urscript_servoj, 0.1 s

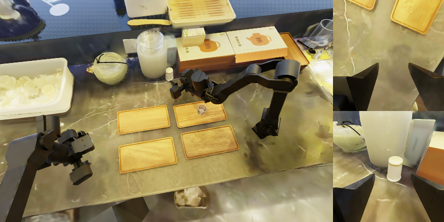R joints 34 112 41 49 22 8, 423 -190 67, 92 18 -35, 19 -98 2, 66. L joints -12 90 68 -66 8 76, 263 320 106, 0 -14 -99, -100 -3 0, 56. Camera 23 105 732, 37 -21 -91, -51 -86 0
servoj([0.5981, 1.9558, 0.7216, 0.8477, 0.3801, 0.1354]) # right
rq_move(59) # right
servoj([-0.2136, 1.5645, 1.1807, -1.1605, 0.1352, 1.3227]) # left
rq_move(90) # left

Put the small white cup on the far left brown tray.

servoj([0.5849, 2.0173, 0.7343, 0.9375, 0.4013, 0.1360]) # right
rq_move(60) # right
rq_move(89) # left
